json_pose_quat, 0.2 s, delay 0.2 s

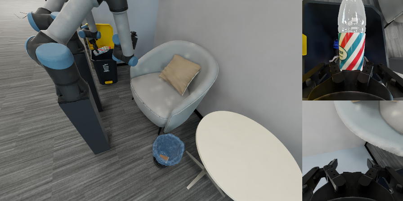R 500 262 794, 65 67 -35, -33 -16 -93, 85. L 175 824 454, 30 -19 -93, -15 -98 15, 63. Camera 161 -823 1242, 33 59 -74, 92 -38 11
{"right": {"position": [0.500, 0.262, 0.794], "rotation": [0.542, -0.740, 0.354, -0.182], "gripper": 0.085}, "left": {"position": [0.175, 0.824, 0.454], "rotation": [0.087, 0.982, -0.061, 0.159], "gripper": 0.063}}

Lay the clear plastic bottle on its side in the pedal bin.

{"right": {"rotation": [0.541, -0.741, 0.355, -0.181]}, "left": {"position": [0.171, 0.860, 0.292], "rotation": [0.009, 0.997, 0.057, 0.045], "gripper": 0.023}}
